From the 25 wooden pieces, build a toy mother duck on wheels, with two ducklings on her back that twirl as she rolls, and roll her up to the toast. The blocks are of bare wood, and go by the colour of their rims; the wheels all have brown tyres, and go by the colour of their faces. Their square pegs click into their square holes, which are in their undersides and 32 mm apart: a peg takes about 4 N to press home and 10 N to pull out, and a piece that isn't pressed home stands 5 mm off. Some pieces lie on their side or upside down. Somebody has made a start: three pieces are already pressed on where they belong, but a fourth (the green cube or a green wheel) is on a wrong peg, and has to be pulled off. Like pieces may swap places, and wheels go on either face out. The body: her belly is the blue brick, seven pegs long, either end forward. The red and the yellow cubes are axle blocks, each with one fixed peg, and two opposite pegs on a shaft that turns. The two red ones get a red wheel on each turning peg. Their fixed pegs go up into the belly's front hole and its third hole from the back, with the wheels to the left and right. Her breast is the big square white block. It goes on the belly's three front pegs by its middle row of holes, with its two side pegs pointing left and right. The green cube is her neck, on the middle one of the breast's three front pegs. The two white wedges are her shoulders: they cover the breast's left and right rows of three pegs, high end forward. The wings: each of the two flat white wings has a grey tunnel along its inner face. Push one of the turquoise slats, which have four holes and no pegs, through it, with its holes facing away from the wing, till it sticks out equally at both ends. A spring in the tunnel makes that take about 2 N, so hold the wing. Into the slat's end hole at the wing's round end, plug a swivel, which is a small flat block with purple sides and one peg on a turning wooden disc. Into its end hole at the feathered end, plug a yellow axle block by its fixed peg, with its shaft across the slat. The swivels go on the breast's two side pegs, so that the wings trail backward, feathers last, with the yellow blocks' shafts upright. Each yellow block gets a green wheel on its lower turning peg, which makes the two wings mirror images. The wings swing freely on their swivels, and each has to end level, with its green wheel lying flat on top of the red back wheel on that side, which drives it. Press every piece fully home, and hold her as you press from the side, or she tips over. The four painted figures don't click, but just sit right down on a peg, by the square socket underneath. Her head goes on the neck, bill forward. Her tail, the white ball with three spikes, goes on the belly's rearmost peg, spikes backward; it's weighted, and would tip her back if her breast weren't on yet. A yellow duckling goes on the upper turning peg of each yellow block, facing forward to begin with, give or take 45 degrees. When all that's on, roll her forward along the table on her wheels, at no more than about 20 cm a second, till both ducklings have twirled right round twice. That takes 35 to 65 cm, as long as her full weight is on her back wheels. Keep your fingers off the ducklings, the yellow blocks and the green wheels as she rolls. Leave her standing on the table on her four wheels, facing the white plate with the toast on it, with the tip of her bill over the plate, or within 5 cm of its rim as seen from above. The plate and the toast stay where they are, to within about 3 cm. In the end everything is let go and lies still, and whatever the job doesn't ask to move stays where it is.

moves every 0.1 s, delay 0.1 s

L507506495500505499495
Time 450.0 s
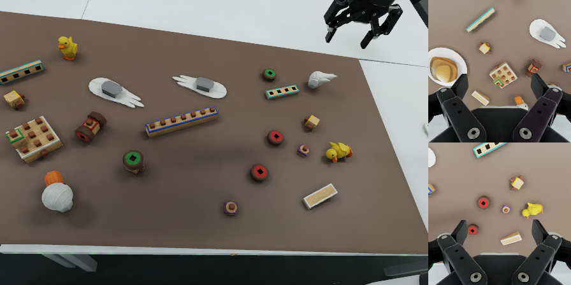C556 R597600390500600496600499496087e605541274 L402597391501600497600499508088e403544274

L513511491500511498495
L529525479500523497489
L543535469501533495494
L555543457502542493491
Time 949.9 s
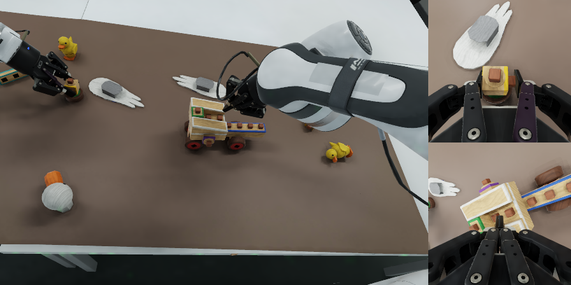C556 R532640366454587521579550465000e603538253 L428671393570572503507497400044e396555295

L498499492504500499490
L499497493
L499497493
L499497493
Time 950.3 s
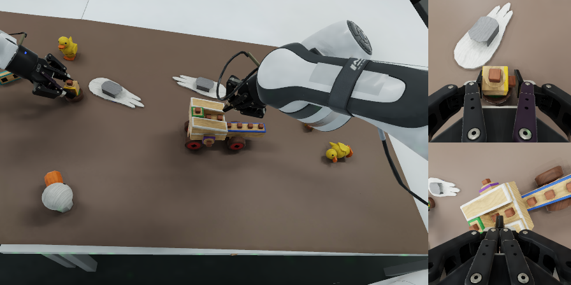C556 R532640366454587521579550465000e603538253 L428671393571570505507500400044e396554294

L499497493
L499497493
L499497494
L500497495
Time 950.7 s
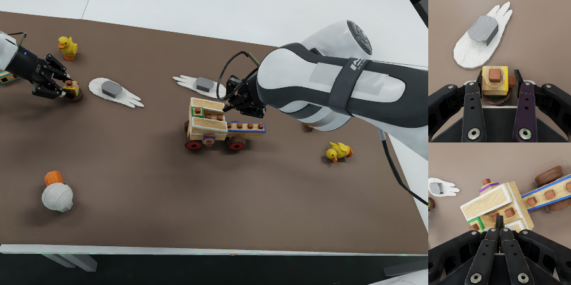C556 R532640366454587521579550465000e603538253 L428671392570571506508500400044e396554293

L500497496
L500497498
L500497499
L500497500
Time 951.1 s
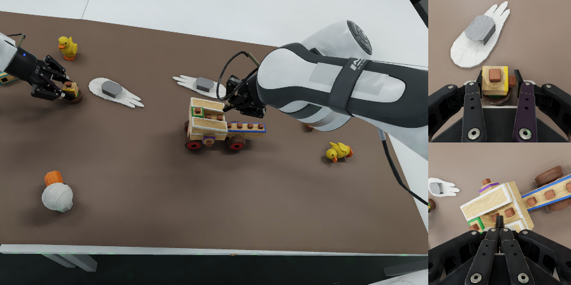C556 R532640366454587521579550465000e603538253 L428671391570571505508500400044e396553293

L500497501
L500497501
L500497501
L500497501
L500498501
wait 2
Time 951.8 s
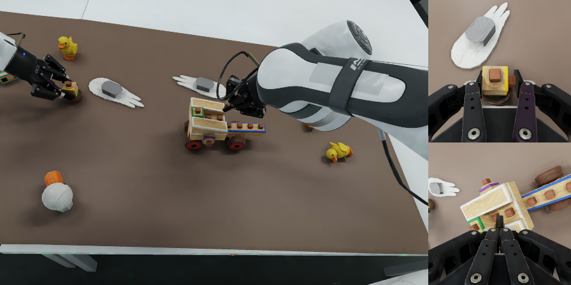C556 R532640366454587521579550465000e603538253 L428671391570571506508501400044e396553292

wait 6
L499501501499500498490
L499501501500500496490
L498502501500500495490
L498503503501500494490
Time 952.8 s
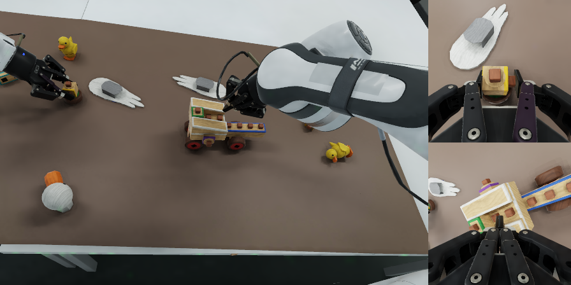C556 R532640366454587521579550465000e603538253 L428670390572570505507499400044e396553292

L498510504501500495490
L499515504501499496490
L500520505501499497490
L501522505501499498490
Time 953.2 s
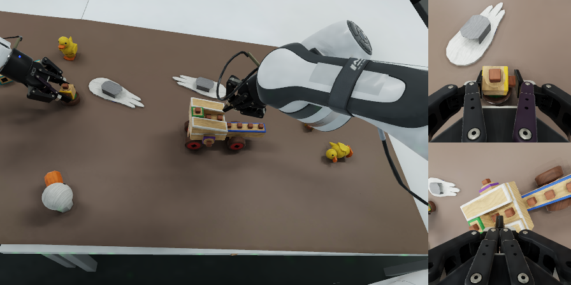C556 R532640366454587521579550465000e603538253 L426671389573568504506499400044e395554293

L500527505500499500490
L500532504
L499533504
L499536504
L498539503500499501490
L498542503
L498543503
L497543504502498502490
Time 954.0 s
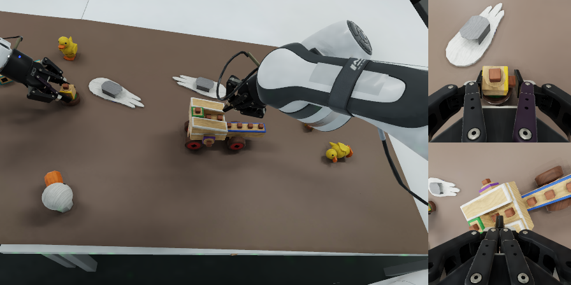C556 R532640366454587521579550465000e603538253 L426671389573568503505499400044e395554293

L497543505505498502490
L497543504502498502490
L497543503498497502490
L497543502494497502490
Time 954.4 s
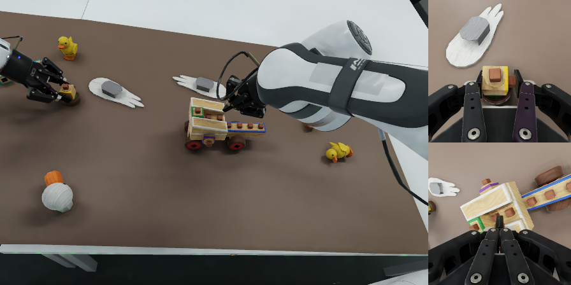C556 R532640366454587521579550465000e603538253 L426671389574568504504501400044e394554293

L498542501490497502490
L497543502494498502490
L497543502499499503490
L497543502500499504490
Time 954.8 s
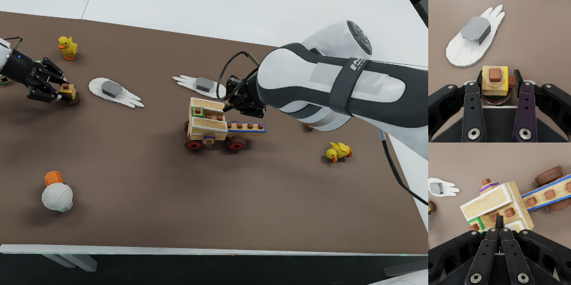C556 R532640366454587521579550465000e603538253 L427671389574567503506498400044e394554293

L497543502500499504490
L497543502500499504490
L497543502500499504490
L497543502500499504490
L497543502500499504490
L497543502500499504490
L497543502500499504490
L497536502500499503490
